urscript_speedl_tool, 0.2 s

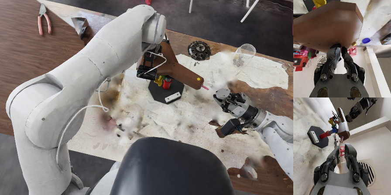R 272 650 233, -82 4 57, 21 -91 37, 16. L 15 618 405, 8 95 30, -98 1 21, 0. Camera 868, 0 95 32, 100 0 0

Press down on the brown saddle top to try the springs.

speedl(in_tool([0.000, 0.000, 0.000, 0.00, 0.00, 0.00]), a=5) # right
rq_move(219) # right
speedl(in_tool([-0.010, 0.081, -0.178, 0.00, -0.03, 0.01]), a=5) # left
rq_move(255) # left
